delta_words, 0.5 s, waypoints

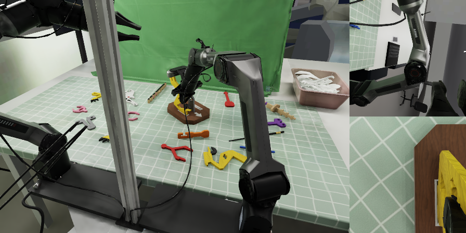R 35 448 839, -22 93 31, 80 -1 61, 8. L -101 125 603, 96 27 7, 26 -96 6, 20. Camera 531, 0 54 84, 100 0 0

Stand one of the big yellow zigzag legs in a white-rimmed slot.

R right 1 near 1 tipaway 0 close 8 L tipaway 0 open 1
